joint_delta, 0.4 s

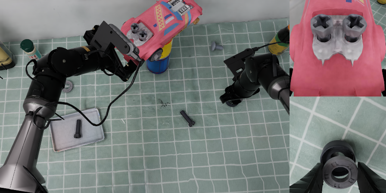R joints 6 112 -74 0 55 -16, 368 -256 45, -1 -1 -100, 39 -92 0, 37. L joints -14 107 -93 -46 47 62, 454 60 247, 44 -62 -64, -81 -58 0, 93. Camera 91 49 953, 32 -3 -95, -10 -100 0

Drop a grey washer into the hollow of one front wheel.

R505517501499482509494 L500500500500500500490
